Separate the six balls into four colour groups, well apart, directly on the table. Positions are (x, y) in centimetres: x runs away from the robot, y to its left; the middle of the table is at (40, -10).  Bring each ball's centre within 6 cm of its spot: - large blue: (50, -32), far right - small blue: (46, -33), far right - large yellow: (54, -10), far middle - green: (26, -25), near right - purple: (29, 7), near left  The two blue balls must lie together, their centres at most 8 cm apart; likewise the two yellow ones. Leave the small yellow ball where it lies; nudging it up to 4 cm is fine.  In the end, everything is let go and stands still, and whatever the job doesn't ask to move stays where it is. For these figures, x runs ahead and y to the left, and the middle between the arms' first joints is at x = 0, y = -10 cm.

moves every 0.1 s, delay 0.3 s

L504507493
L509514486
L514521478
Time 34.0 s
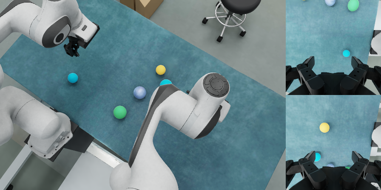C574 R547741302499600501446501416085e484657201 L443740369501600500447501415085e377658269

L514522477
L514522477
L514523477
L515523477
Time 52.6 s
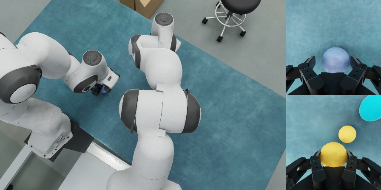C574 R521801385500600499446499416052e513673288 L455811349499600499447499415083e413652313

R501510502
R502508501
R501507501
R501508501
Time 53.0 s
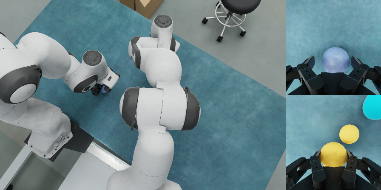C574 R521805386500600499446499416052e513675290 L455811349499600499447499415085e413652313

R501506501
R501508501
R500509501
R500509501501500499533
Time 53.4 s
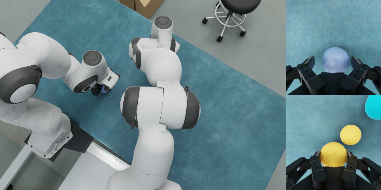C574 R521807386500600499446499416052e513676291 L455811349499600499447499415085e413652313

R501507501500500499533
R501505500500500500532
R501503500500500500524
R501501501500500500515
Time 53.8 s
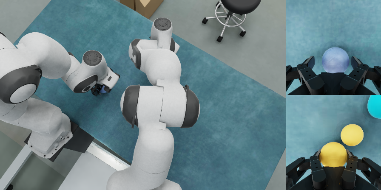C574 R521810386500600500446500416057e514677292 L455811349499600499447499415085e413652313

R500501500500500500506
hold
hold
R501491500 L499489500
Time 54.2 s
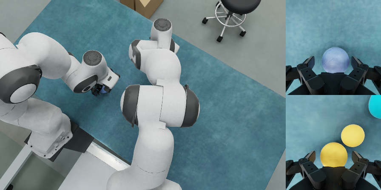C574 R521811386501600500446500416085e513678292 L455811349499600499447498415085e413652312

R501480500 L499479501
R502469495 L495467501
R502468490 L492466501499500501500
R504474482 L482471506496500501500
R506478477 L476476509495500502500
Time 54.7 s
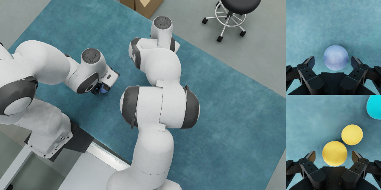C574 R521806386501600500446501416085e513675290 L454805350499600499447499415085e411651303

R507484471 L472484511494500501500
R508489468 L470489511495501501500
R508495467 L468495512496501501500
R509498467 L467497513496500501500
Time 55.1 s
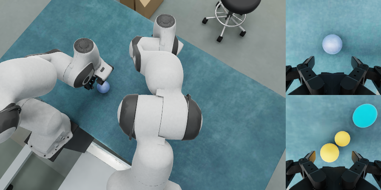C574 R523795379501600500446500416085e512667282 L447794352497600495447494415085e403650286

R509500468 L467498512496500500500
R509501469 L468499512496500500500
R507502474 L472500510496501501500
R506502478 L477502509496501501500
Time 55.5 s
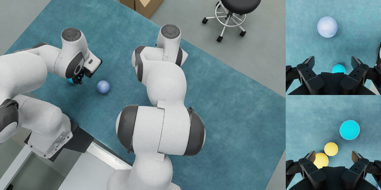C574 R527792366501600499446500416085e512661272 L434792357496599489447488416085e401651285

R503502489 L488501506
R503502490 L490501504
R503503490 L489501503499500500500
R502502491 L490501503
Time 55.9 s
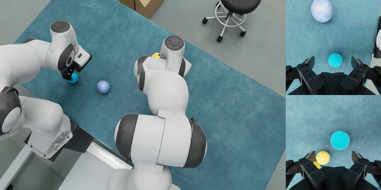C574 R530793356501600499446500416085e512658266 L423793361495599484447484417085e402650288

R502502493 L492502503
R502502493 L494502503
R502502494 L494501502
R502502495 L494502502
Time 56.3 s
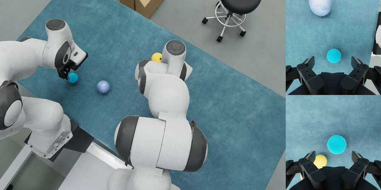C574 R531794353501600500446500416085e512657265 L420794362495598483448483417085e402650290

R501502496 L495503501499501500500
R501504494 L494505501
R502505494 L494505502
R501505496 L496504502
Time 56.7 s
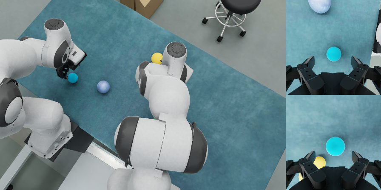C574 R531795351501600500446500416085e512657264 L418794362495598483447482417085e402650292

R501506498 L497505501
R501505499 L498504500
R501503500 L499502500
hold
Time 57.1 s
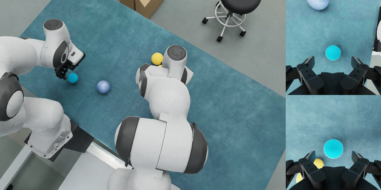C574 R532796349501600500446500416085e512657264 L416796363494598482447482417085e402649295

hold
hold
R499510501 L498508499
R497521503 L498516497
R497529503 L497525496
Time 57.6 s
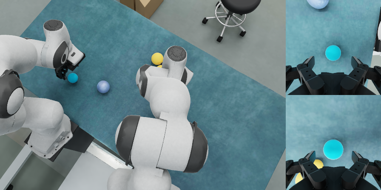C574 R532797349501600500446500416085e513657265 L416797363494598482447482417085e402649297

R499528503 L498527496
R501519501 L499522497
R501514500 L500518498
R500510501500500500460 L500512499
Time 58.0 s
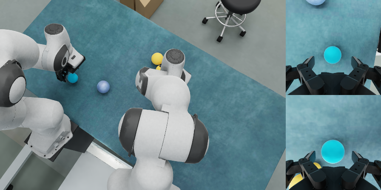C574 R531806349500600500446500416085e514660270 L415804361495598482447482417085e403650304

R501508501500500500460 L499510499
R501505501500500500460 L500508499500500500460
R501502501500500500461 L500506499500500500460
R500500501500500500470 L501504499500499500460
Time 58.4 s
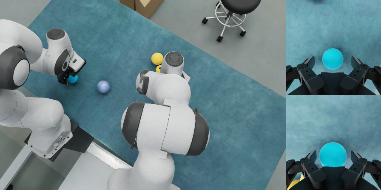C574 R531811349500600500446500416076e515663275 L414811360495598482447482417085e403651314

R500500500500500500480 L501502500500499501460
R500501499500500500480 L500501500500500500460
R500501499500500500480 L500500500500500500469
L501500500500500500479
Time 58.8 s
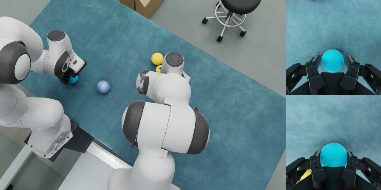C574 R531812349500600500446500416053e516663275 L414813360495598482447482417056e403651317

L501500500500500500479
R500491500 L501490502500500500479
R500480500 L502481504
R500467499 L503469505
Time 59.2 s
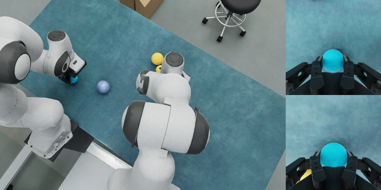C574 R531812349500600500446500416053e515663275 L414813360494598482447482417041e403651316

R499463498 L504465505
R499464498 L503464505
R499466499 L503464506
R499480499 L502480502
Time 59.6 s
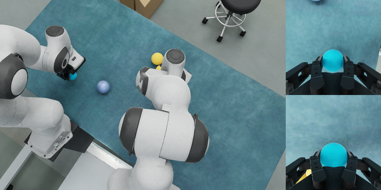C574 R532803350501600500446501416053e514659269 L414804362494598482447482417041e403650305

R499494499 L502494500
R499504500 L501504498
R500502501 L502502500
R500498501
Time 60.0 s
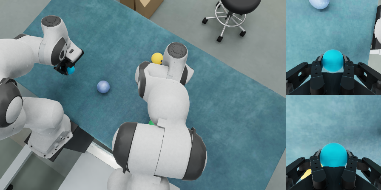C574 R531791349501600500446500416053e511655261 L415792364494598482447482417041e402650291

R500498500
hold
hold
hold
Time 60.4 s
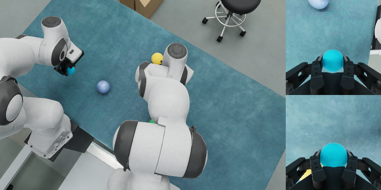C574 R531792349500600500446500416053e511655261 L415793364494598482447481417041e402650292

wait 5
R509496498
R518493496
R528493493
R531497492
R531500492
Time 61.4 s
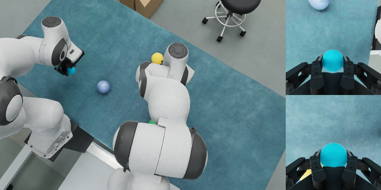C574 R533791349500600500446500416053e511655261 L415793364494598482447482417041e402650292

R532501492
R530507493
R530512494
R525520496
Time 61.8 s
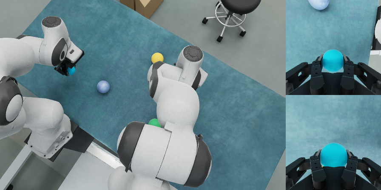C574 R546790345500600500446500416053e514655259 L415793364494598482447482417041e402650292

R520524498
R510525499
R507522501
R504517501
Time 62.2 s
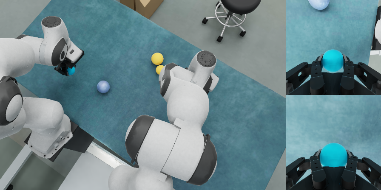C574 R557795342500600500446500416053e518657262 L415793364494598482447482417041e402650292

R503515501
R501513501
R501511502
R501509502
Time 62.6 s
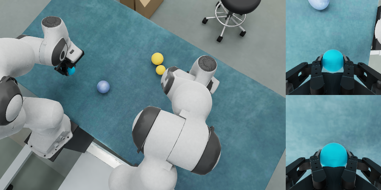C574 R559803341500600500446500416053e521660268 L415793364494598482447482417041e402650292

R501508502
R501508501
R501508501
R501508501500500500532
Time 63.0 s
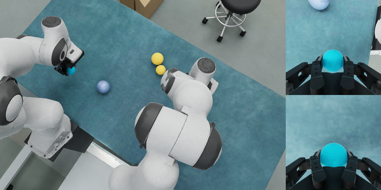C574 R560807341500600500446500416053e523662270 L415793364494598482447482417041e402650292

R501508502500500500532
R501505502500500500531
R501502502500500499523
R500500501500500499514
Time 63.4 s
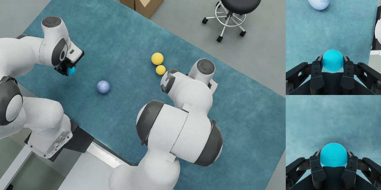C574 R560810341500600500446500416058e524663272 L415793364494598482447482417041e402650292

R500500501500500499505
hold
hold
hold
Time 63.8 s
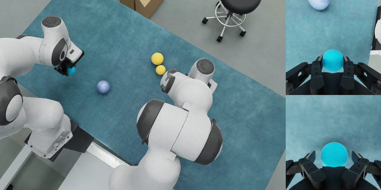C574 R560811342500600500446500416085e524664273 L415793364494598482447482417041e402650292

hold
hold
hold
hold
